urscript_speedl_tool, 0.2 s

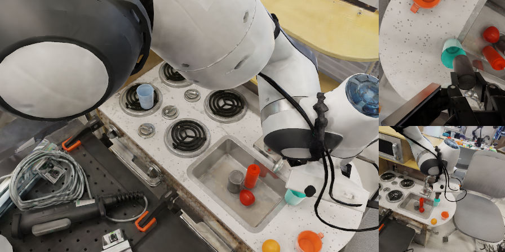R 257 699 362, 3 99 15, -95 -2 32, 27. Camera 856, 0 82 58, 100 0 0

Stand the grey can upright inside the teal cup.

speedl(in_tool([-0.018, 0.005, 0.024, -0.01, -0.03, -0.06]), a=5)
rq_move(254)
